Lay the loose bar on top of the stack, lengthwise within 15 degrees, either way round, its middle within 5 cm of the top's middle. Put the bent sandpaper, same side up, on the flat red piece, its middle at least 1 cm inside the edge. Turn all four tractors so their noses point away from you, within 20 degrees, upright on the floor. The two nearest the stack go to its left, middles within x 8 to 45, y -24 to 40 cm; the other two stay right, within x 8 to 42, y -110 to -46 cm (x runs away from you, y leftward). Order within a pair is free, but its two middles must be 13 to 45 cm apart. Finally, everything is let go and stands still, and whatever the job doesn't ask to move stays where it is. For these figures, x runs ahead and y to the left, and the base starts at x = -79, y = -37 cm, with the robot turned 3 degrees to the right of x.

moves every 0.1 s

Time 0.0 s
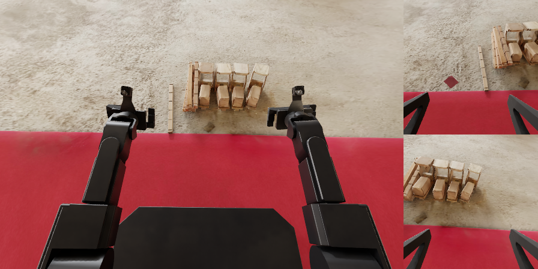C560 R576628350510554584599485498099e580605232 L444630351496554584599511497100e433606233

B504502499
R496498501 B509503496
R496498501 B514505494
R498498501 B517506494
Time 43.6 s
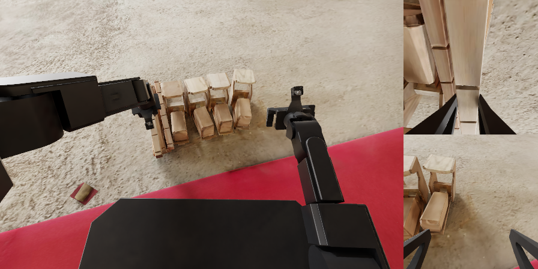C562 R575636346508554584599486499099e580612228 L450661355497599515404501473025e424563297

L498510523502499502490
L495510515
L493507508
L495504504
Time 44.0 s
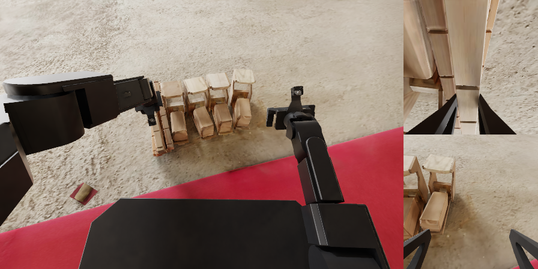C562 R575636346508554584599486499099e580612228 L449663360495598517404500472025e431565299

L499503501
L501502501
L503500503
L502499503
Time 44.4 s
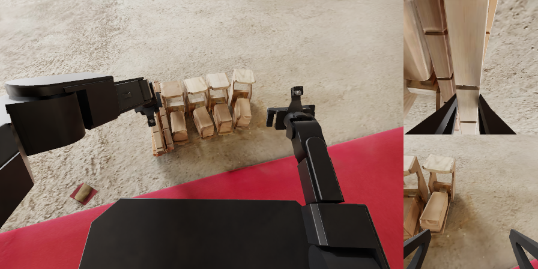C562 R575636346508554584599486499099e580612228 L449664360495599517404500471025e431565299

L501499503
L501499503
L501499503
L501500502
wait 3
L500503500
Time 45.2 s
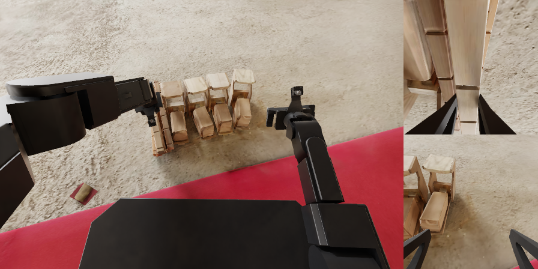C562 R575636346508554584599486499099e580612228 L449664360495598517404500472025e432565299

L500506500
L500507500
L499508499
L498509498
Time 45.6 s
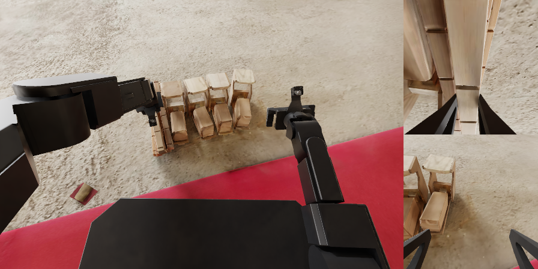C562 R575636346508554584599486499099e580612228 L450665361496598517404501472025e434566299

L498508498
L498507498
L499507498
L499508497
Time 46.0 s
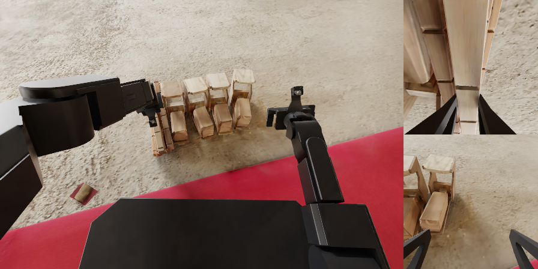C562 R575636346508554584599486499099e580612228 L449667361496598517404501472025e435567299

L499509497
L499509497
L498509497
L500500500
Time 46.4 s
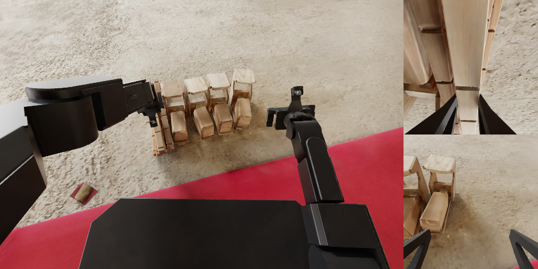C562 R575636346508554584599486499099e580612228 L450667361496598517404501472025e437567299

L500500500500500500490
hold
hold
L499501500500500500532
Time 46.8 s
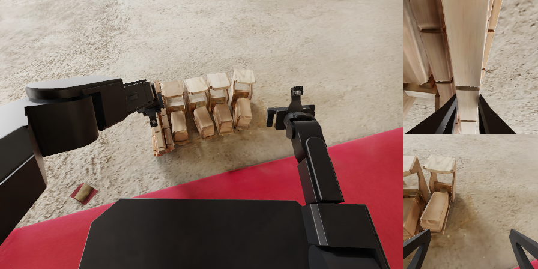C562 R575636346508554584599486499099e580612228 L450667361496598517404501472027e437567299

L499501500500500500532
L499501499500500500527
L499501499500500500507
hold
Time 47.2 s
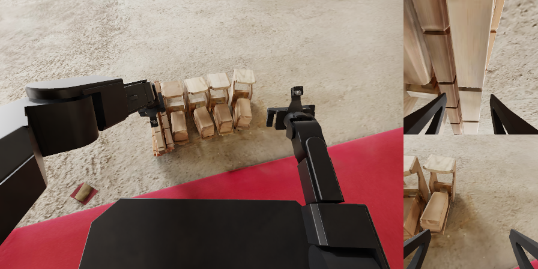C562 R575636346508554584599486499099e580612228 L450667361496598517404501473055e437567299

hold
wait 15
R499501499498498496500 L499496500
R499501498496495493500 L498490500
R497500498493488485500 L495477501500501498500
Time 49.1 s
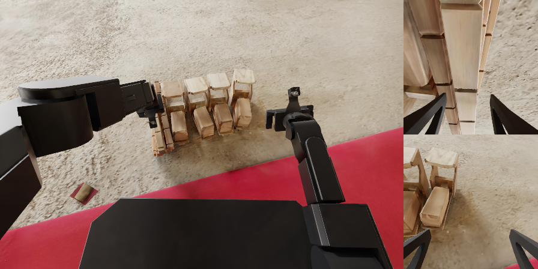C562 R574638345508557582598482503099e581612228 L450667360495599516404500472055e435567299

R499498498491484478500 L494464505
R497492500490479474500 L493450508502501497500
R494489501488475472500 L496445506501501496500
R493489501488472473500 L500451503501502496500
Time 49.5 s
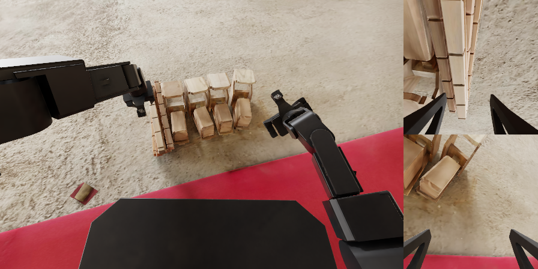C562 R572640342506572569576452544099e596605236 L443648361497599517404502471055e419556298

R494490501488471474500 L501457503501503497500
R496492500488470475500 L504471501500502497500
R495493501488469477500 L503480503
R496495500488469478500 L502491501
